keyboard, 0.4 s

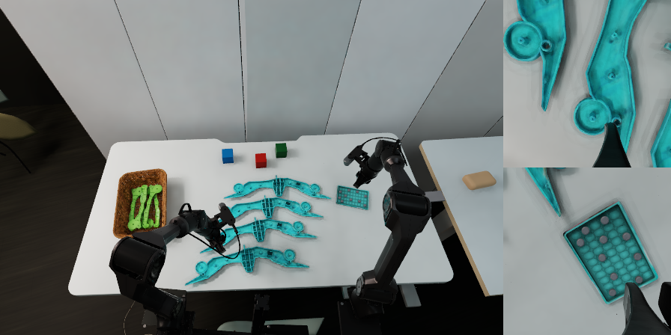R 412 958 580, -5 99 9, 70 -3 71, 20. L -135 999 371, 21 97 11, 51 -1 -86, 45. Camera 1095, -1 83 56, 100 2 0

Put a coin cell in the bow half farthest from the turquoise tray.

R> a3 f11 w1 q5 l1 x1 L> a29 r18 w35 i1 q11 l1
